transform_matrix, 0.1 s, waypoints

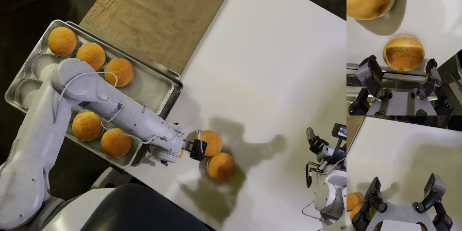R 553 -349 179, 78 21 -59, 24 -97 -2, 119. L 271 56 0, 1 0 -100, -97 -26 -1, 112. Camera 227 11 1155, 13 8 -99, 52 -85 0
right matrix: 0.573 0.244 0.782 0.553 0.132 -0.970 0.206 -0.349 0.809 -0.015 -0.588 0.179; gripper: 0.119
left matrix: 0.258 -0.966 0.005 0.271 -0.966 -0.258 0.001 0.056 0.000 -0.006 -1.000 0.000; gripper: 0.112

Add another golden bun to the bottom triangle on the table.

right matrix: 0.573 0.245 0.782 0.553 0.133 -0.969 0.206 -0.349 0.809 -0.014 -0.588 0.179; gripper: 0.120
left matrix: 0.268 -0.964 0.003 0.271 -0.964 -0.268 -0.006 0.055 0.007 -0.002 -1.000 -0.012
